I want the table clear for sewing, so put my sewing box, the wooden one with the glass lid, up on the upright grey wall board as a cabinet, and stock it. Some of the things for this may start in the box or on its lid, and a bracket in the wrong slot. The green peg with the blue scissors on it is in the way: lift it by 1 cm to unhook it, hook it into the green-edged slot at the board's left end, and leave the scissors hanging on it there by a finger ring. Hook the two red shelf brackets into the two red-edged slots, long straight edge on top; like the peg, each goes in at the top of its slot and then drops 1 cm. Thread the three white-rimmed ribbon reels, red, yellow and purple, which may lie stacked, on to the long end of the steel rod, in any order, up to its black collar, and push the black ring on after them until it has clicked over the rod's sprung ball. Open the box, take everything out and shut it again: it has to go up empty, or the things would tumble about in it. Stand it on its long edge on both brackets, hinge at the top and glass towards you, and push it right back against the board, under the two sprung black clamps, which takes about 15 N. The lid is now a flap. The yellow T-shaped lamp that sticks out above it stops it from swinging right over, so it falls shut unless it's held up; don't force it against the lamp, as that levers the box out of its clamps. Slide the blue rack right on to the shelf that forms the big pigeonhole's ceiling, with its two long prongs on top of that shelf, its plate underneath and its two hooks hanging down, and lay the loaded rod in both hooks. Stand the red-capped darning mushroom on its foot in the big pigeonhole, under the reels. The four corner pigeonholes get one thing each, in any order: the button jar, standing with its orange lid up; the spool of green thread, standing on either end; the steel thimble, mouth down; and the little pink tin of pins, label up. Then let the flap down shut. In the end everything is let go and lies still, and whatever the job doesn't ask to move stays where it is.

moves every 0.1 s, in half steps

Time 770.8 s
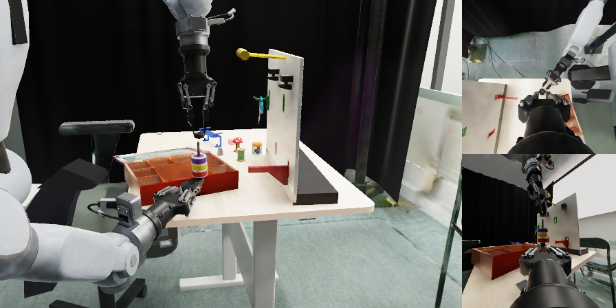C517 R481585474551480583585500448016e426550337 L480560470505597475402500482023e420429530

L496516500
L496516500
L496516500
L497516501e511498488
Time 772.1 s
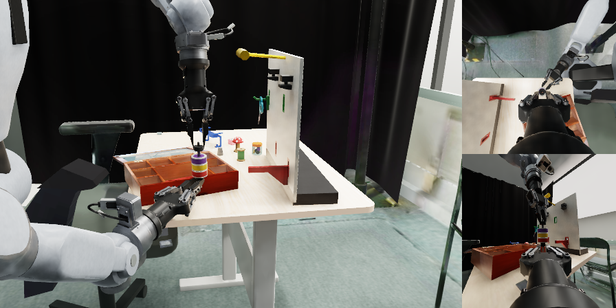C517 R481585474552480583585500447016e426550337 L479567470505597475402500482023e424431528

L499518502
L499518502
L499518502
L499512502
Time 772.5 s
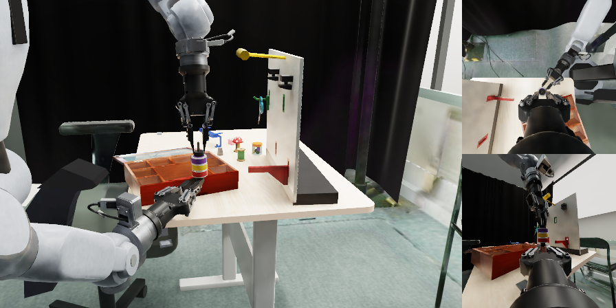C517 R481585474551480583585500447016e426550337 L479570471505597475402500482023e426433528

L500504500
hold
hold
L499502502500500500514
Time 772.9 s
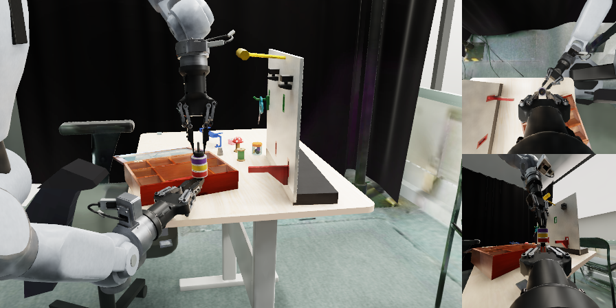C517 R481585474551480583585500447016e426550337 L479570471505597475402500482024e426433528

L499502502500500500513
L500502500500500500510
hold
hold
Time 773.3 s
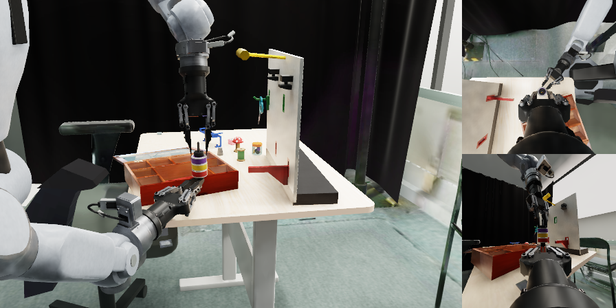C517 R481585474551480583585500447016e426550337 L479571471505597475402500482034e425432528

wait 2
L497470501500502500500
L496442500500504500500
L490458513505520499500
L478494527508536498500
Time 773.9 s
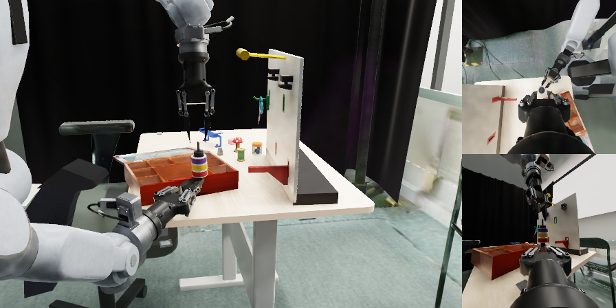C517 R481585474551480583585500448016e426550337 L478564472503597477400501493034e422428528

L462526538512548500508
L457538542513554498508
L455544543514556499509
L452546544513556501505
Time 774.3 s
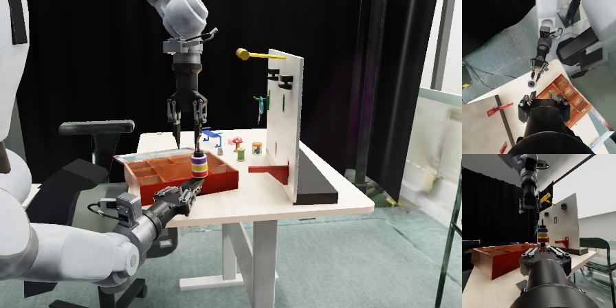C517 R481585474551480583585500448016e426550337 L471571481498599486405502532044e424427525

L455544543513558501507
L455544543514558499505
L456546541513556498507
L451546541513556501505
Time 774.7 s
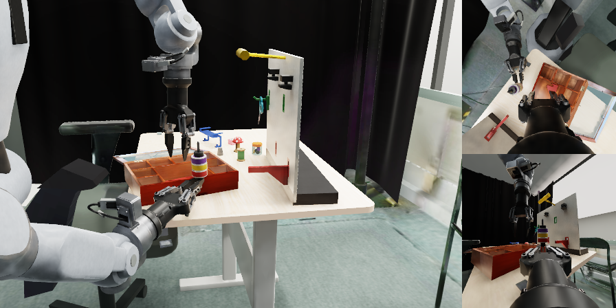C517 R481585474551480583585500448016e426550337 L464580490497600497428499569051e428428522

L450546543513556501507
L453544542513558501505
L465526526508532502500
L483508506502506501500
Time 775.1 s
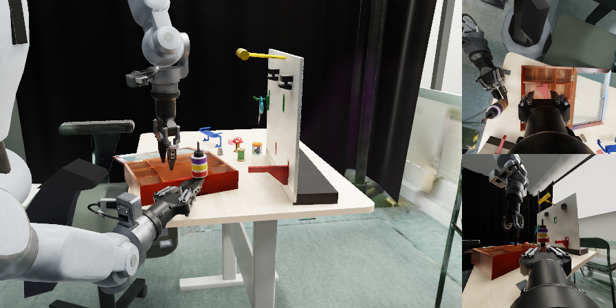C517 R481585474551480583585500448016e426550337 L457586496497600505451494587057e432429519

hold
hold
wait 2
L498518503
L498536503
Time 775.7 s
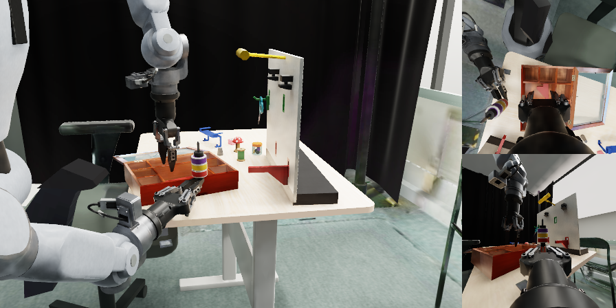C517 R481585474551480583585500448016e426550337 L457588497498600505451495587057e433430519

L493546505
L495546504
L499538502
L500532500
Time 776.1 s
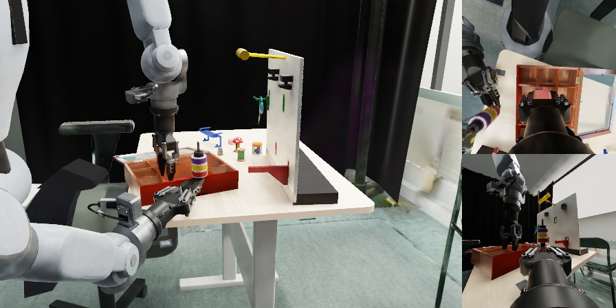C517 R481585474551480583585500448016e426550337 L456597498498600505451494587057e437437520

L502528501
L500528500
L503516499500502500477
L500506500502502501477
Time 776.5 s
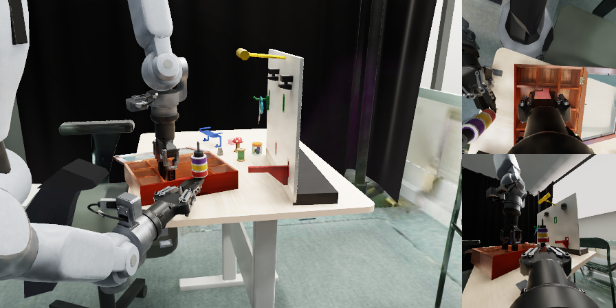C517 R481585474551480583585500448016e426550337 L456601498498600505451494587050e439440519

L500502500500500500484
L501502498500500500485
L501502498500500500485
L501500498500500500485
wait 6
L502486501
L504472500
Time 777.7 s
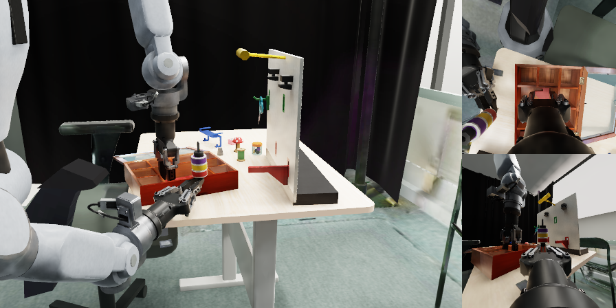C517 R481585474551480583585500448016e426550337 L456599498498600505451494587050e438439519

L504450500
Re477510500 L500436500
Re472512500 L503430499
R504502498 L502430501500498500490
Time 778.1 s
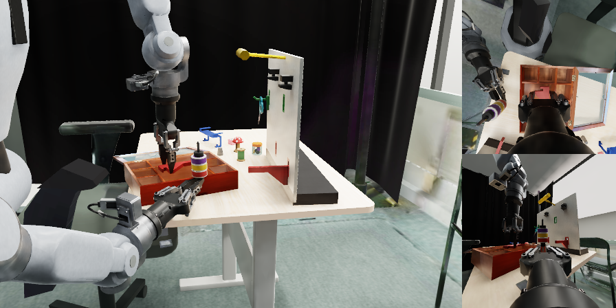C517 R481585474552480583585500447016e423551336 L457587497497600506451494587050e432430520

R489500496485504522490 L498450527500478500490
R478500490471510543490 L496468551500460500490
R462478490472510549490e462482434 L494488582500442500490
R458470497472510549490e461492459 L497498597501430498490
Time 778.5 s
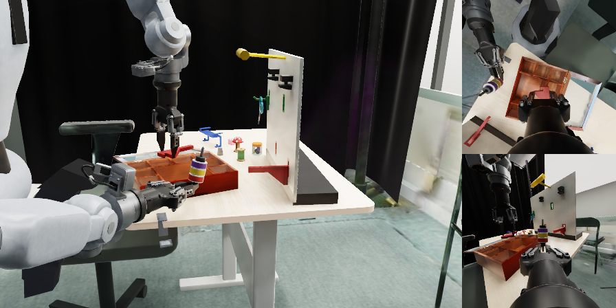C517 R477588471559515579579512439016e420548327 L456582508496600504426494567050e423426525

R468472491472512549490 L494506607503426499490
R470468492472512549490 L496506604500428500490
R472472493472512549490 L498504605500428500490
R472468496475512548490 L497504606503426499490
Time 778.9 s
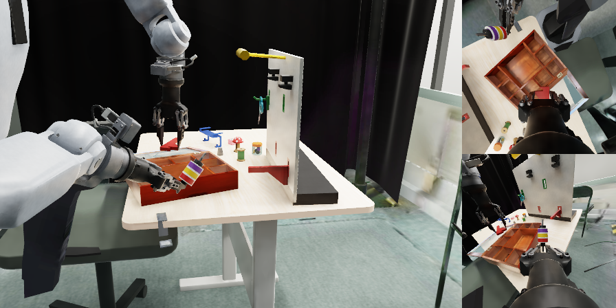C517 R470587468553555565565523428016e419549330 L454583528493600501402493520050e413430535

R476472493472512549490 L495504605503426499490
R479474493472512549490 L495504605501428498490
R482476495473514547490e515528610 L497504606501428498490
R483486493473516547490e542510604 L495504605501426498490
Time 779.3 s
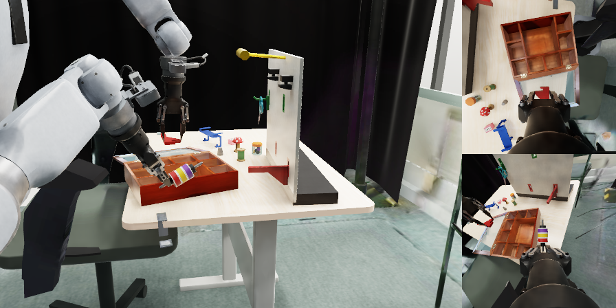C517 R463585465531584544550525417016e423554348 L453584547494600498406494467050e405435542

R492494493474514541490 L495506605503426499490e457540535
R494502494477514540490 L495506605502428501490
R502518492480510530490e663396501 L497506602501428498490
R521526487480508519490e583436513 L497504606501428498490
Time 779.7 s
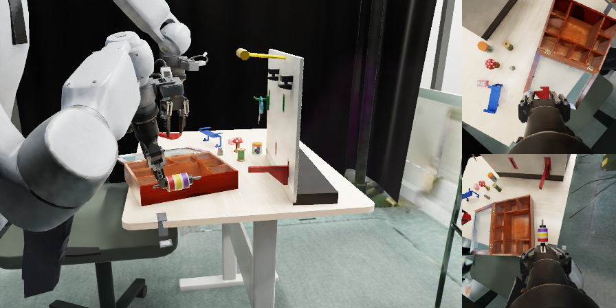C517 R459588463510596526537520409016e449540355 L452585567495600495436493424050e399443548

R499548502492506514490 L493506604500426500490
R508552509 L497504606503426499490
R499548506e510488483 L496508604503430499490
R499532506504502505490e525474484 L495510601503434499490
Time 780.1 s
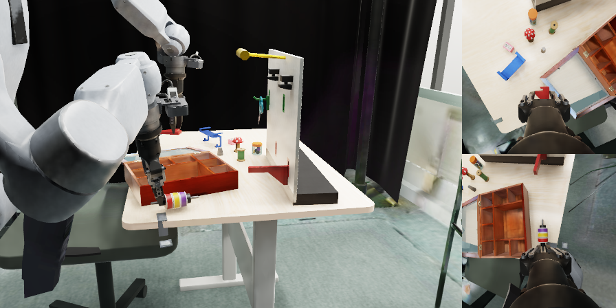C517 R459597463507597523535519408016e452537355 L451586586498600494482493402050e398452551

R510510506 L494532575503452499490e540536498
R507500508 L495550553503470499490e552538493
R502496513e524472495 L489562528502488504490
R502496513e532464496 L491562516
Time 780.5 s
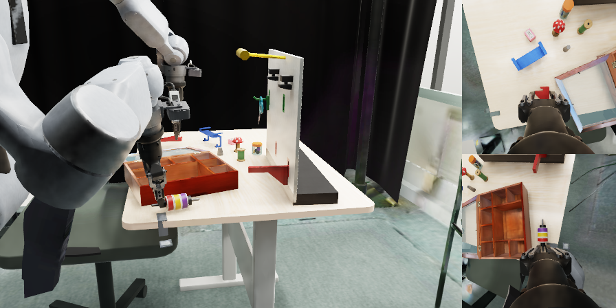C517 R459598463507597524535520408016e456533354 L450596595499600494502494400050e405460550

R508498502 L498546503
L501530503
Re520476498 L501512503e520506493
Re522472499 L501504503e516498493
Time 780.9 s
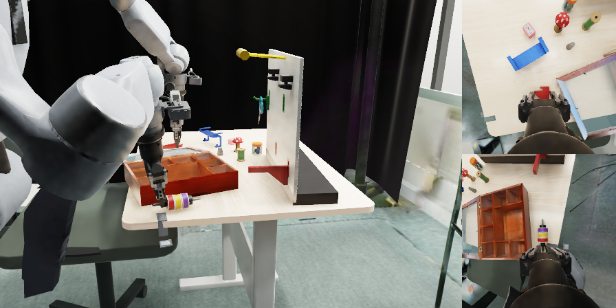C517 R459598464506597525534521408016e458530354 L451602595500600494502494400050e409464550

R505498499 L497500505
hold
hold
hold
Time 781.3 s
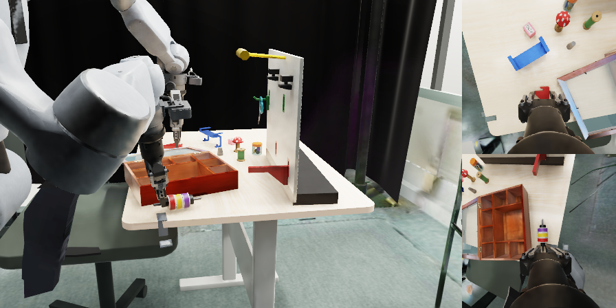C517 R460598464507597524534521408016e460529354 L450602595499600494502494400050e409464549

hold
hold
hold
hold
hold
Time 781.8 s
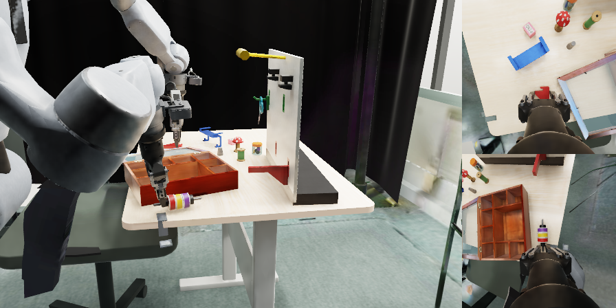C517 R460598464507597525534521408016e460528354 L450602595499600494502494400050e409463549

L500500500500500500514
L500500500500500500514
L500470500498500499511
L500440500
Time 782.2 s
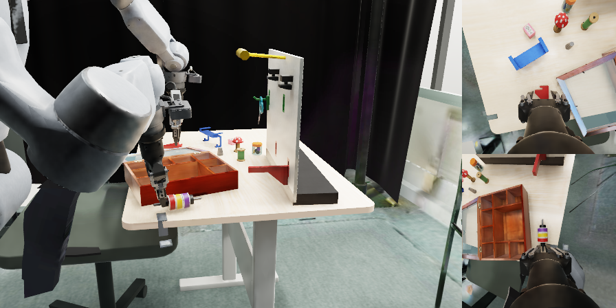C517 R460598464507597525534521408016e460528354 L450598595499600494501494400062e407462550

L493438484483498486500e461456508
L485452462468500475500e444476514
L460468457459498472495
L467474444449498464495
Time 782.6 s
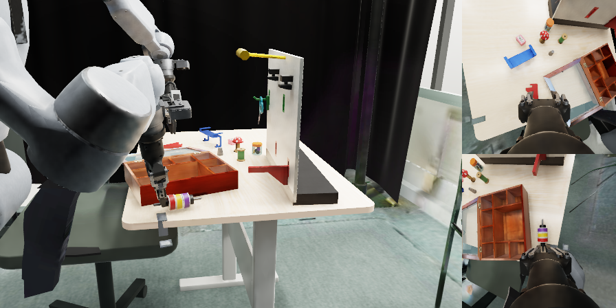C517 R460598464507597525534521408016e460528354 L448588586518593468497468405060e396459553

L464478447450494462493
L463480449454492464495
L459484442457484466494
L454490439461478471500
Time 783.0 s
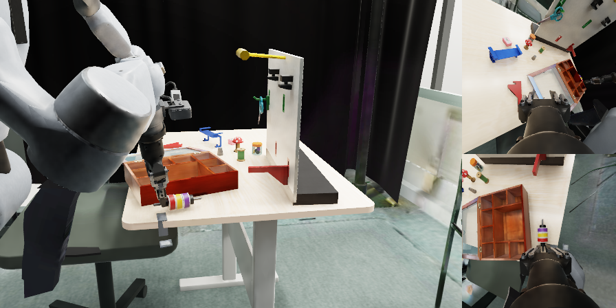C517 R460598464507597525534521408016e460528354 L440584574543571444492441420052e379469556

L442494428464468475500
L441496422466462478500
L444500413469452482500e255572436
L445484415473442482500e258552408
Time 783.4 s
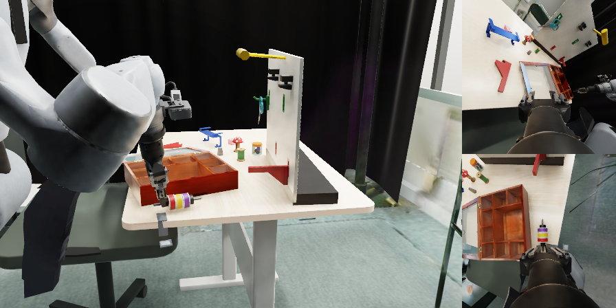C517 R460598464507597525534521408016e460528354 L428586560566552446505425434051e345479550

L423486412475434488495e276526381
L429492406474438492495
L439498405476442493495
L435510408477442496500
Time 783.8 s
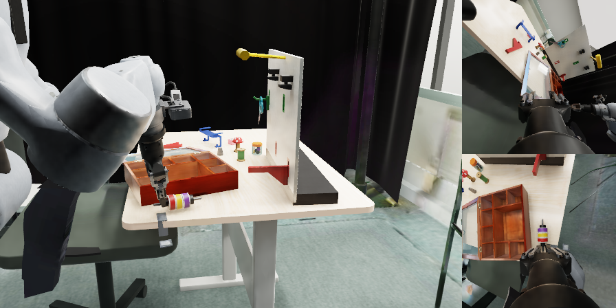C517 R460598464507597525534521408016e460528354 L413586544587542475528415455046e310483525

L460536424479446497500
L483562442479450497500e445562395
L504538468489472496500e475550439
L505510487495492497500
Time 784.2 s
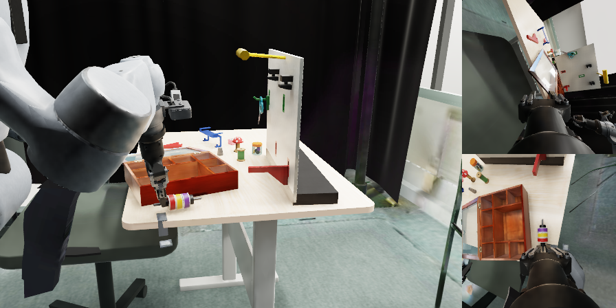C517 R460598464507597525534521408016e460528354 L408595534592539495537411473045e299490508

L505496503
hold
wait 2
R500502500 L516506512
R500504500 L532512521
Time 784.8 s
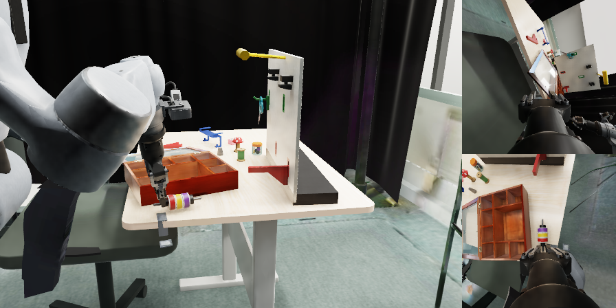C517 R460598464507597525534521408016e460528354 L411595536592539495536411473045e300491509

R500504500500500500514 L541510521
R500502500500500500514e521472500 L540506518
R498472492500500500512e531456495 L531494515506502501500
R504444481 L523484513512504500500
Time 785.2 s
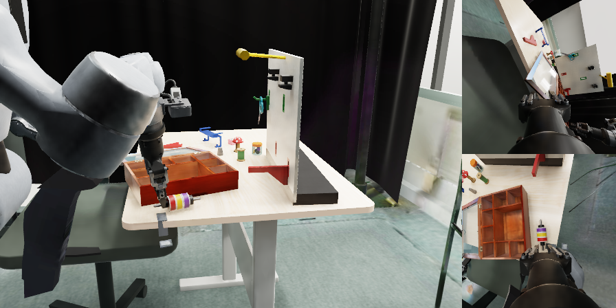C517 R460595462506597524534520408028e464523353 L418595540592539495536412470045e302493512

R511436493504498500500 L511460504524510498500
R524440502507496500500 L507438500536516498500
R544450507509496501500e529444482 L507416488546522501492
R552454514511496501500e527442481 L512406479552524502492
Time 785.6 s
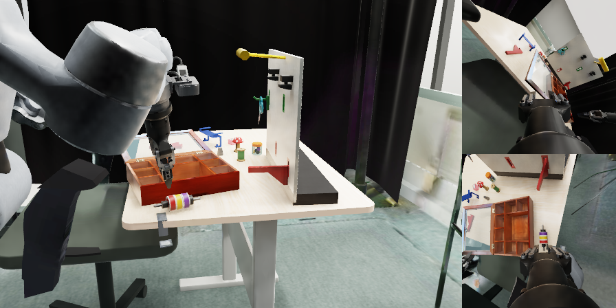C517 R465584463505595529537526411029e467516350 L418584540591542495532425443041e300484511

R565460507509496501500 L522402462549526503491e478426474
R559462510510496503500 L526408450546526504495e480434466
R560458511511498504495 L532412440545524503500
R560458511512498502495 L536420433543524502500
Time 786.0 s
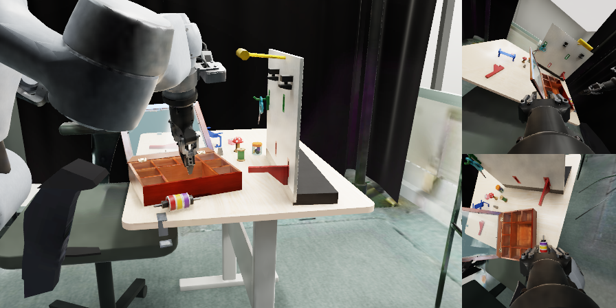C517 R477576465502593536540532414026e470510347 L423568531588548495522451416035e296471505

R540474507506498501500 L540430422539522500500
R514492503 L539436419537520500500e480490450
R498498503 L550454420542526499512e484518463
R496498502 L563466430549530496512
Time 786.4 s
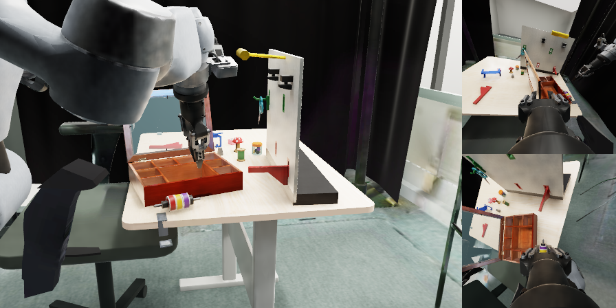C517 R480574465502593538540534415024e470508346 L431559517586551496506481402042e294469501

L566484429550532497517
Re505484499 L566494425550534497511
Re505484499 L560512419549536496513e529554558
L553524415550536494508e537562565
